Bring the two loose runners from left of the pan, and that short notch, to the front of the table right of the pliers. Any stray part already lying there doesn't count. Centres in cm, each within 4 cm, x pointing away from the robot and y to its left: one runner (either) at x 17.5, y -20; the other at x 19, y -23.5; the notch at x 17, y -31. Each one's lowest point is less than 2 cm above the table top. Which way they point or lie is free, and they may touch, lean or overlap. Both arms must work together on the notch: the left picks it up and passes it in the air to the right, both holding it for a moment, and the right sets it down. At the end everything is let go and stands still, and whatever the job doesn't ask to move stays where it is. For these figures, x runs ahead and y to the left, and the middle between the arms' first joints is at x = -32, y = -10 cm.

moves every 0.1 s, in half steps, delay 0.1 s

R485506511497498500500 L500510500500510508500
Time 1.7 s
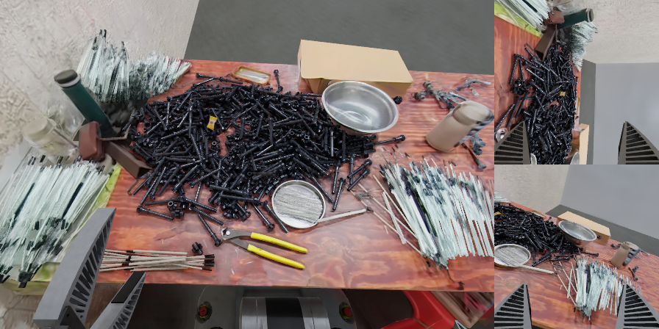C556 R590599254503537593595470509119e609557095 L457581275501539592494408539119e471592118

R471512518493494501500 L501518501501520518500
R449518533489490502495 L505530506501534531495e362480482
R436522545487486501495 L510538508501544540495e334466486
R422522560486482499493 L511550506501550548493
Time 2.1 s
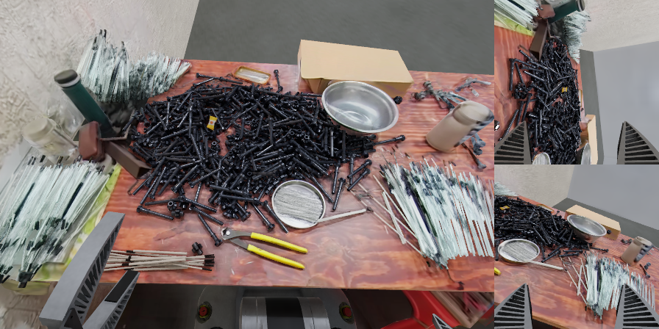C556 R581605259497546589594472517114e611572108 L456586276512539591520409537114e452589116

R413522568483482499500 L511552503501552548495
R413516576483482499493 L511554503499554547493
R415514582484482501495e472602722 L510550505501554548500
R417514584484482501493e516544723 L507550505501554548494
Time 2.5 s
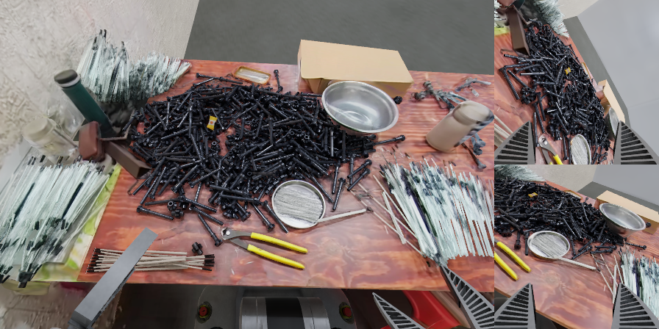C556 R563613270485559579591478534105e610594141 L459596277530546584559422521105e425580122

R418520582485482498495e539500713 L501552504501552548500
R414528584480480496493e528482707 L500550506501552548493
R418526594480482496495e506472697 L500548506501552548495
R427514601485484498493 L498546507502550550494
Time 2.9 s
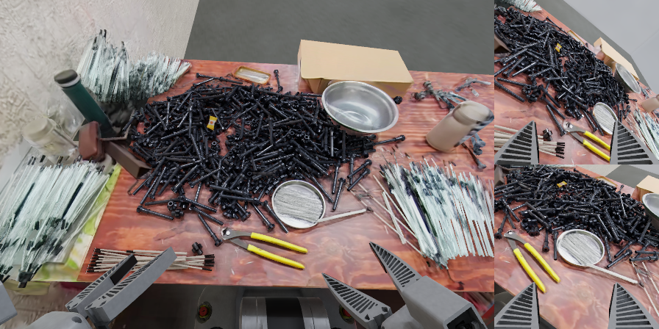C556 R546621280475569568586484548096e611597173 L461606278540556573583444498097e410572134

R424514588484484501495 L500546506502550550500e430406577
R414518575483482502493e467456627 L498544504502552547493e432382580
R413520574483482502495e467446622 L496548501501552548495
R428512576486488502494 L497546503499550547494
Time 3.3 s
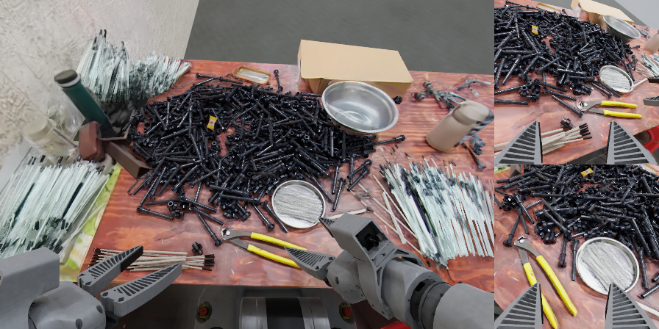C556 R527630296466579551578493562085e605589203 L462619277542571556589478461086e397553151

R433508569487488501500 L495540507501548545500
R444506551490490501500e481444574 L492528510503536536500
R458498543494494503500e493448558 L495518510503528527500
R483490532 L497506508502514514500e502488526
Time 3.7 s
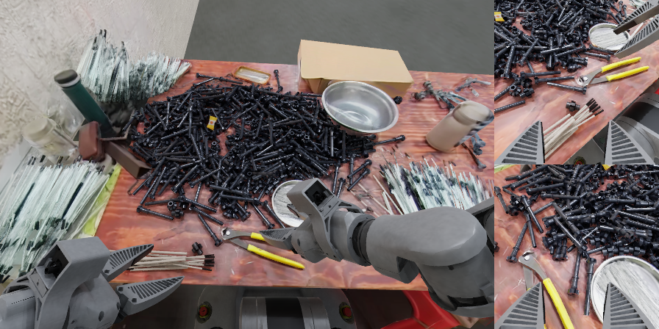C556 R516633304462583541573499568082e600581217 L462627277538581546580497440083e394538164

R498490518 L497496508503504506500e500510506
R498498504 L503492506
hold
hold
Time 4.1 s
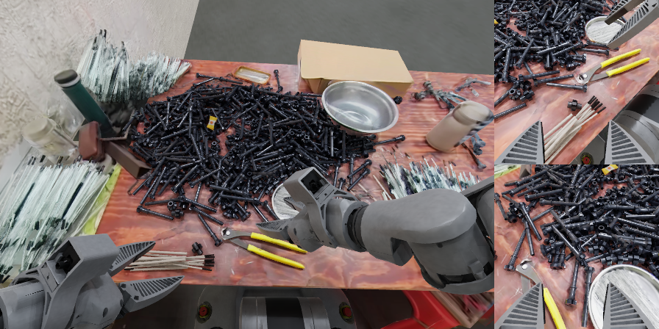C556 R515632307462583541573500568082e600578220 L462627277536582545577501436083e394537167

hold
hold
hold
hold
R496514504499516499475
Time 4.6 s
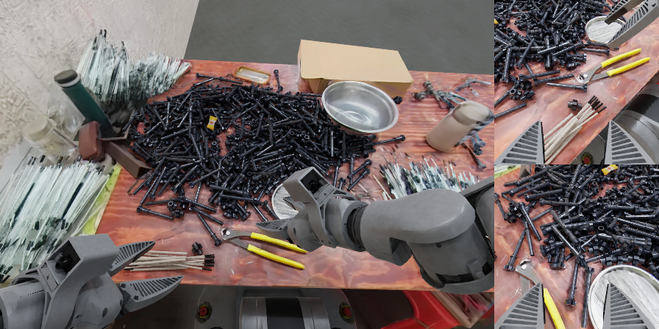C556 R515632307462583541573500568082e598580219 L462627278536582545577501436083e394537167

R491528505499532499475
R476546492496520501460
R471556492496504504468e504502496
R487546501499500501482e524490505
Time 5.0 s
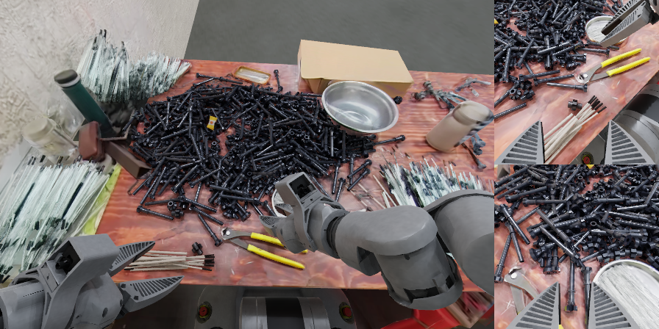C556 R511641307468583545581500558020e592583217 L462627277536582545577501436083e394537167

R508526515
R505516509
R504514502
R503510500
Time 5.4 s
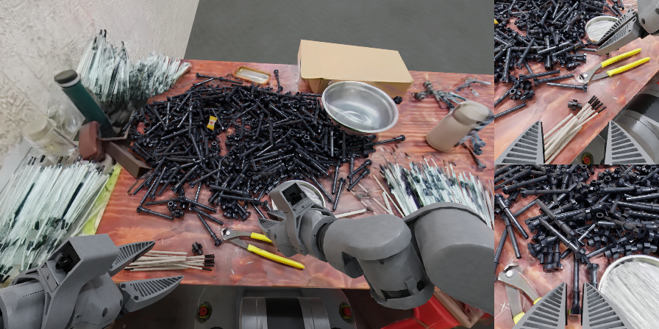C556 R511644309468583546582500558020e595583217 L462627277536582545577501436083e394537167

R504510499e515492505
R504508499e517490506
R507500505
hold
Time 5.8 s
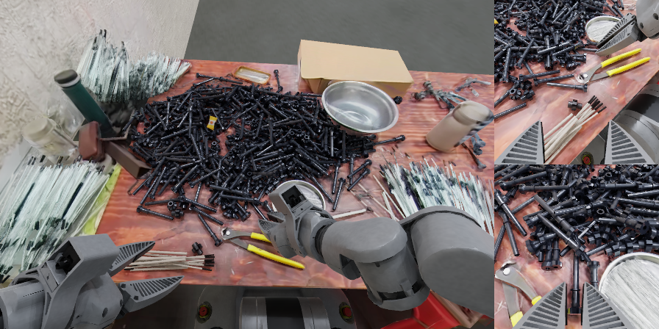C556 R511646309468583546582499558020e596582218 L462627277536582545577501436083e394537167

R500502497
R500502497499500501480
R499502496499500501480
R500502497500500500493
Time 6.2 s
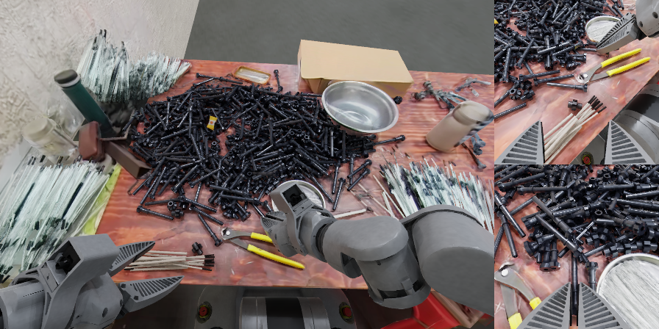C556 R512646309468583546582500557008e597582218 L462627277536582545577501436083e394537167

R500502497500500500493
R500500497500500500493
R503496489
R509490481
R514486479
R516486482
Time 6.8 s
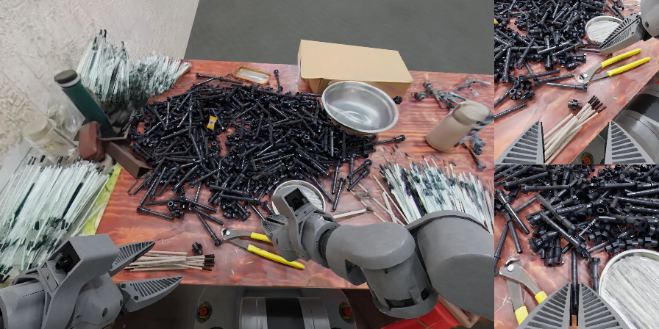C556 R513644306468583546582500557008e599582217 L462627277536582545577501436083e394537167

R512480486e521490502
R510472491e519484509
R506448503
R503434506
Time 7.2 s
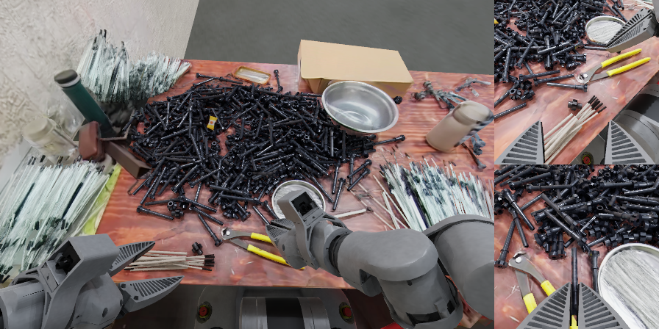C556 R514640303468583545582500557008e602580217 L462627277536582545577501436083e394537167

R502452509
R501480507
R501492504
R498492504
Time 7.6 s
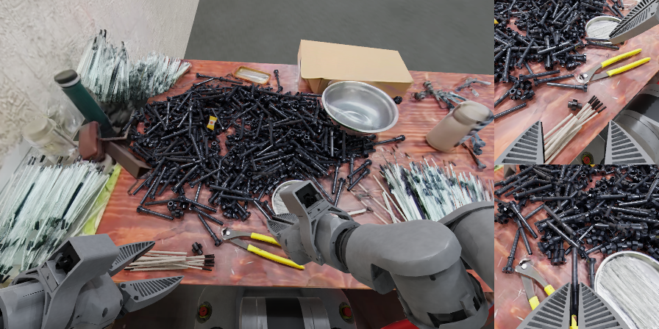C556 R514634303468583546582500557008e602579219 L462627277536582545577501436083e394537167

R498492504
R500494503
R500494503
R500496503
hold
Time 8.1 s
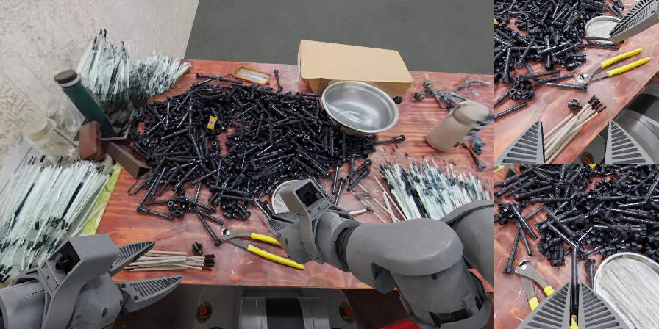C556 R514634304468583546582500557008e602578219 L462627277536582545577501436083e394537167

hold
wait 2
R520500492
R540502485
R569508472
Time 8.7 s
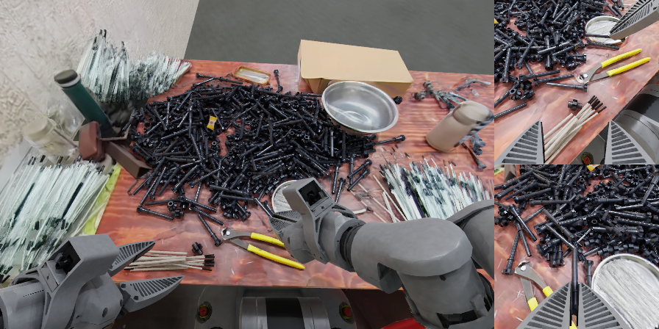C556 R518632303468582547582499557008e606578217 L462627277536582545577501436083e394537167

R588512463499502499493e587484459
R610514457e600474444
R620512456499504499493
R627514458499506499493
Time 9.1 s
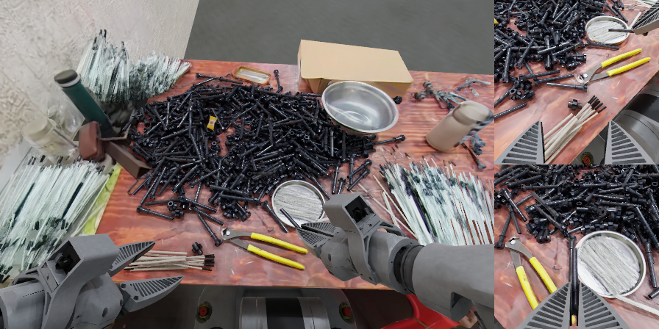C556 R536633295468582546582500557008e623573207 L462627277536582545577501436083e394537167

R628516457
R619522459
R611530461499504496493
R576546474
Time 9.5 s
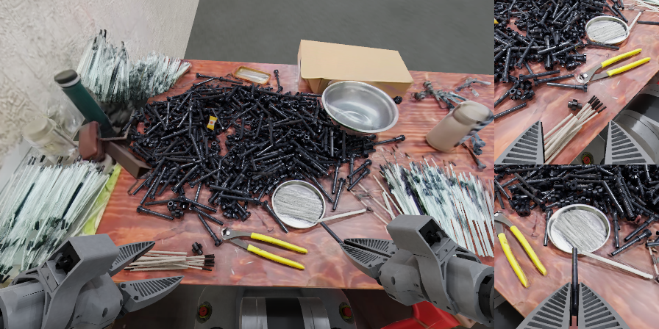C556 R555635289468583547583500556008e637567194 L462627277536582545577501436083e394537167

R546558485e511508455
R516552491e496524471
R504550486
R497526494
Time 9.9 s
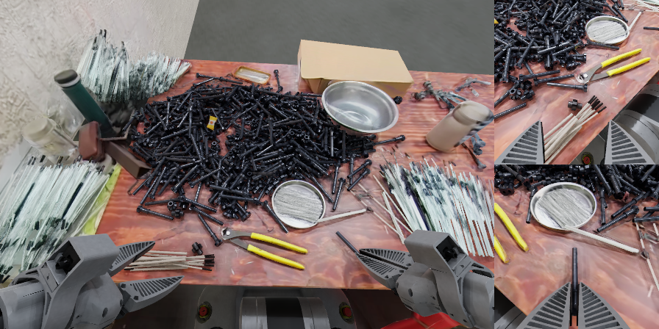C556 R563644286470583547584499555008e641565186 L462627277536582545577501436083e394537167

R499512496
R500506497
R501506499
R501506499
R501506499
R500506497
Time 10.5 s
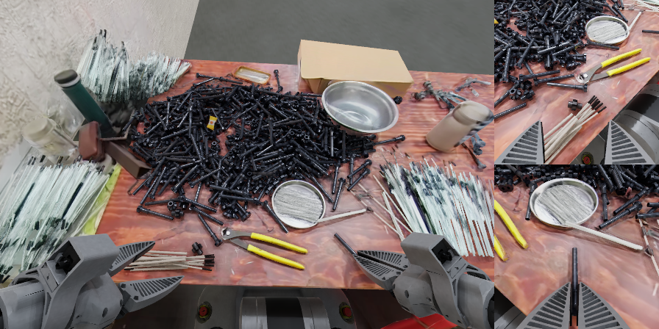C556 R563645286470583547584499555008e640566186 L462627277536582545577501436083e394537167

hold
hold
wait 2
R500500500500500500514 L501502504494496503500
R500500500500500500513 L505504509488492505500
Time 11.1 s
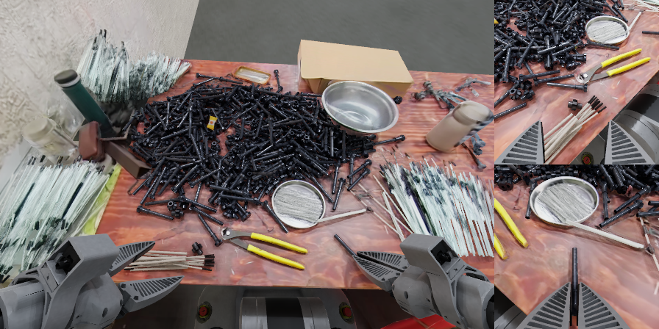C556 R563645286470583547584499555008e641566185 L463629276536583543578499437083e394537170

R504478496500500500513 L503490527485486511500
R508458490 L501478543485482516500e515550600
R503438492495500510506 L506468557479478519500e526548636
R499434496489498518505e511476498 L531468558472476517500e543502675
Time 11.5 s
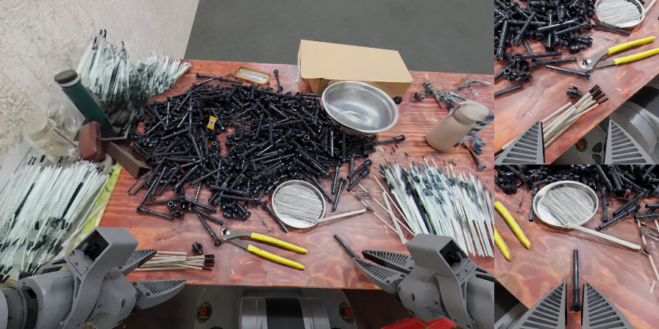C556 R563639284467583545584503555022e642563185 L463634277525591534585496447083e396536184

R497440506482496530509e501492507 L534464564469476523500e560448697
R489468494470494541507 L526458571466474528500e582426706
R487468504470496544509 L518454576464472532500e606408706
R486456518472496544507 L510450580461470535500e630394700
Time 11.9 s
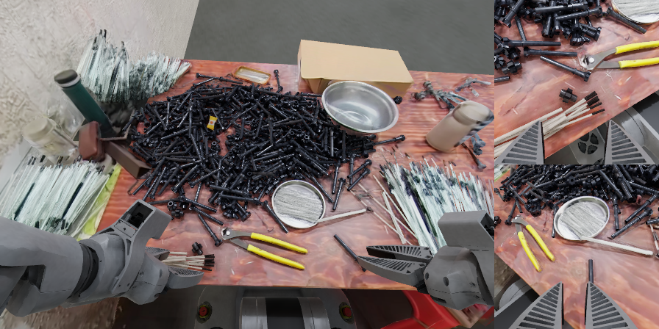C556 R561630285444577530576534555032e641562188 L470638280516597516591492459083e406535208

R482456516472496544510 L503450581463468536500e655378683
R481452520472496544507 L502454582467468535500e681380657
R481452520474496543509 L505462580476472527491e684410619
R478450523475496541506 L512474570483478520491e687438584
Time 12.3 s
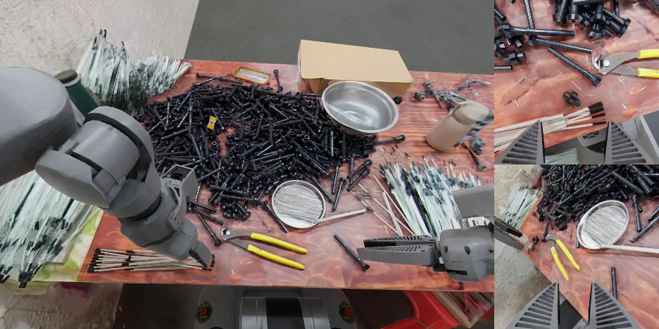C556 R558624286421560512558567546043e636565198 L470638288496599491598502478077e429523233

R481458520481496533507 L521500541494490508477
R485464519486498526500 L524512527503498500482
R491476514494500514500 L507518505500500500493
R495486510 L503512497e514500504
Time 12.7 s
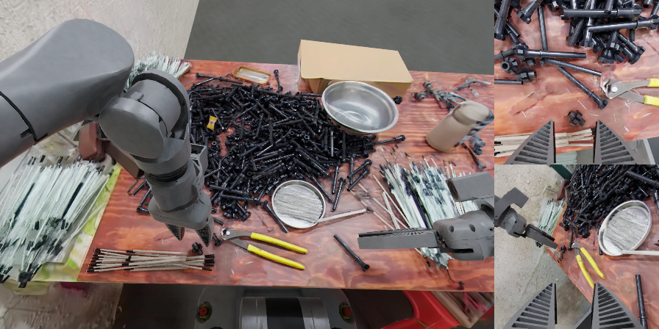C556 R556620289411546505544581539049e630567206 L472639293493599488598505482053e447518241

R497492503
R497492503 L503496506
R497492503 L501498504
R497492503
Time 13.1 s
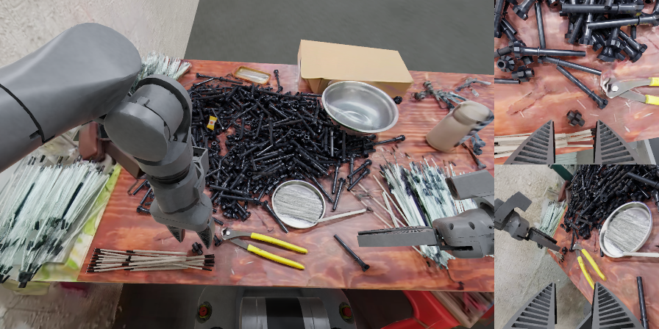C556 R556620289411546505544581539049e629567207 L472640293492599487598505482053e449518242

R497492503
R499492501
R499494501
hold
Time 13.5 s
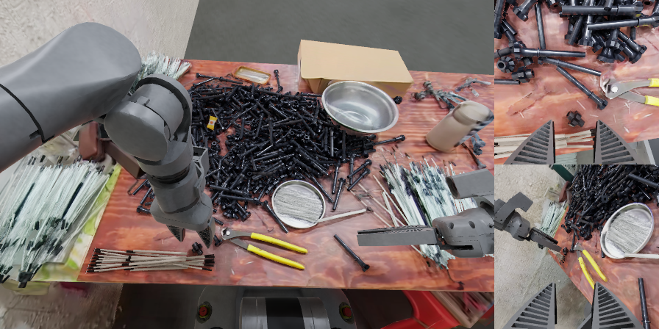C556 R555619289411546505544581539049e629567207 L472640293493599487598505482053e449518242

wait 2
L499512499500500500495
L499524499500500500495
L500534494499500499489
L500538494499500499492e514508504
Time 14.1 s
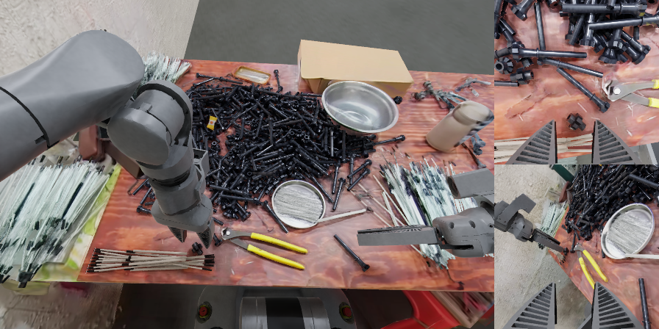C556 R555619289411546505544581539049e629567207 L472643293493599488598505482044e449519242

L502536490e514504504
L506522500
L504516499
L502514496
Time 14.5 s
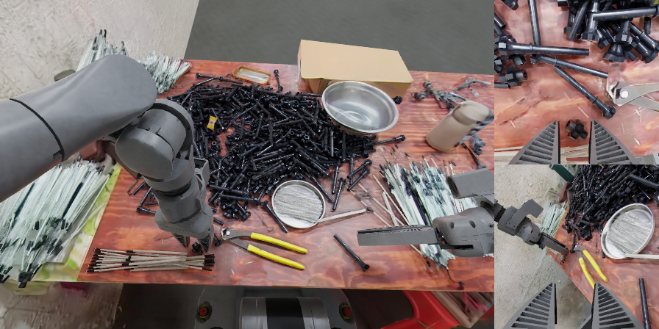C556 R555619289411546505544581539049e629567207 L472649292493599488598505482040e450521242

L503508497
L503506497e513490502
L503504497e513488502
L500500500
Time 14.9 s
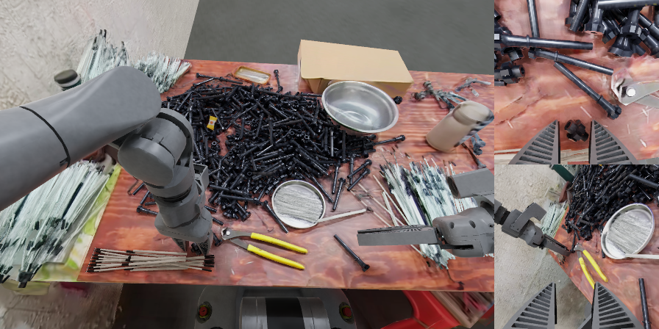C556 R555619289411546505544581539049e629567207 L472650292493599488598505482040e451521242

L500500500
L500496506
L501496501
L502500496
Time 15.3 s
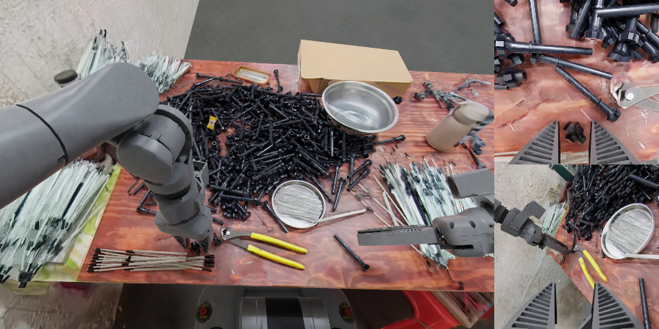C556 R555619289411546505544581539049e629567207 L471651292493599488598505482040e451521242

L502500496
L502500496
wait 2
L504496496
L507492496499498501500
L504496499
L503500503
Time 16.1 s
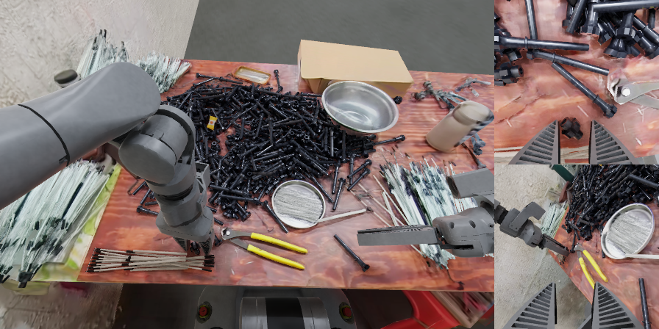C556 R555619289411546505544581539049e629567207 L472650291492599486598505483040e451521242

L500502503
L501504501e510486502
Le510486502
L509492510
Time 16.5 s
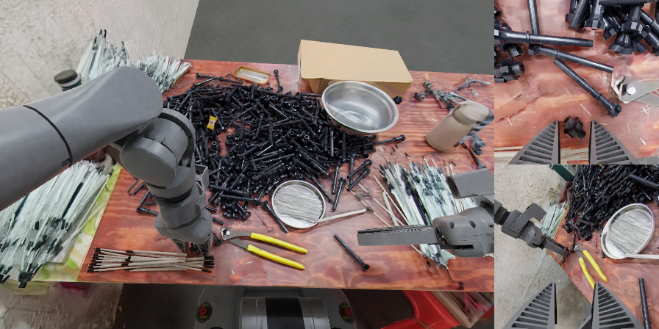C556 R555619289411546505544581539049e629567207 L471651291492599486598506483040e452521243

L505496506501500499479
L504498502501500499479
L503498503501500499491
L500498503500500500494
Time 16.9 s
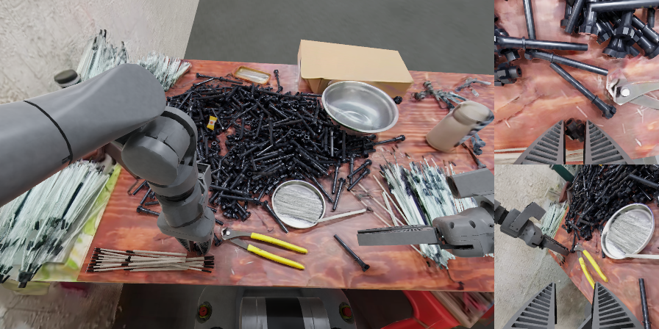C556 R555619289411546505544581539049e629567207 L472650291493599487598505482025e452520243

L499500501500500500494
L499502499500502500494
L500484503500500500504
L500464508
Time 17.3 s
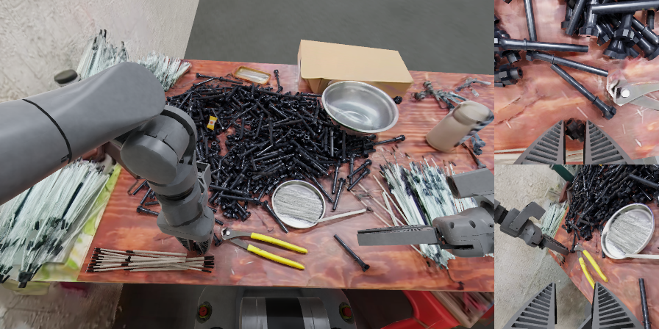C556 R555619289411546505544581539049e629567207 L472650291493599487598505482025e453519242

L498446510
L500436506
L501458504e506466497
L498484504e507482499
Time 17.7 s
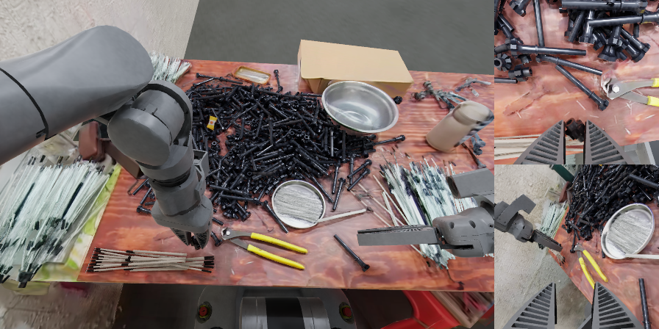C556 R555619289411546505544581539049e629567207 L472641292492599487598505483025e453514242

L507494505
L504498502
L503498503
hold
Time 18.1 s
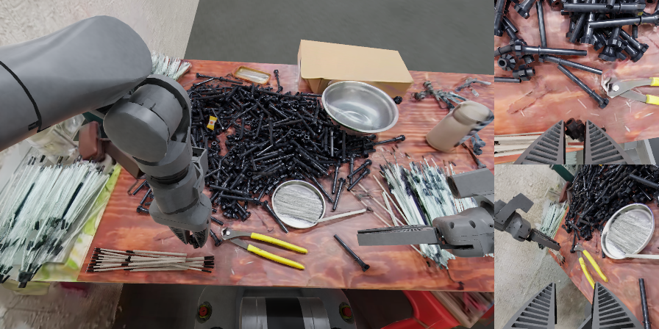C556 R555619289411546505544581539049e629567207 L472640293492599487598505483025e453513242

hold
hold
hold
R500500500496502504500 L514496498507508493500
R499500499493506507500 L531492499516514485500
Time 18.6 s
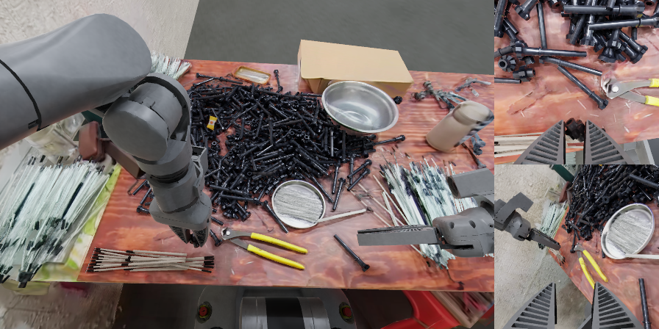C556 R556619289411545505544581539049e629567207 L473639293493599488598505482025e451512241

R496500496487508509500 L550484501525518471500
R498504491484510512500 L562482500533524465500
R498502491481514515500 L571480495536526459500
R498504491477516516500 L574480492538528455500
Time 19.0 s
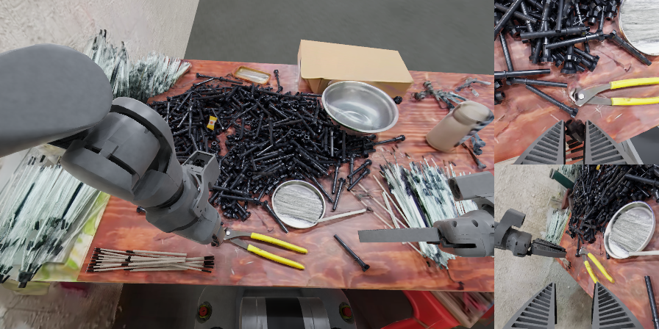C556 R555617289408538508538588527049e629569206 L487635293516598511592489462025e426509230

R498508489475516517500e505506485 L574482489538528455500
R496506490475516517500e508506482 L576482485536528456500
R506508495478516515500 L577480487536528456500
R503506492477516516500 L577480490536528456500
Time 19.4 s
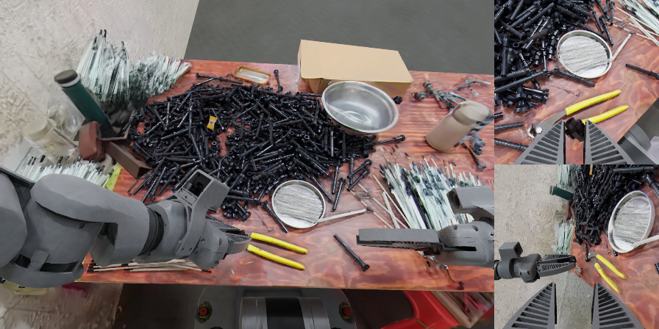C556 R554617287405527514528596508049e629571203 L504629291549582529574478437025e409517216

R502508490478514515500 L577482490536528456500
R501510489480512513500 L577484490537530458500
R498508491484510509500e512498481 L576484488537530458500
R498508491488508508500e516494482 L576486488535530458500
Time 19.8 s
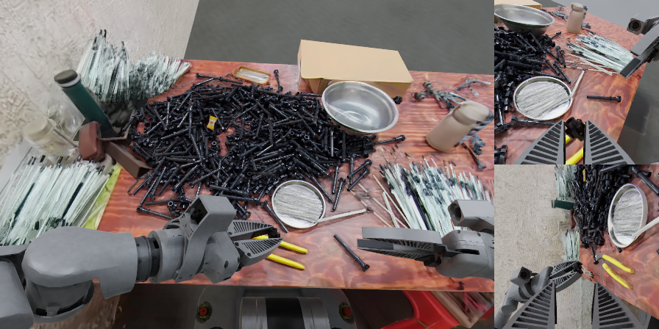C556 R554617285404519519518598492049e630573199 L519622289577553534551480416025e406529212

R506506500496506501500 L580488487535530458500
R504504502 L581488488537530458500e567618547
R500508497 L581490486537530461500e587628545
R499506499 L578504478533530462500
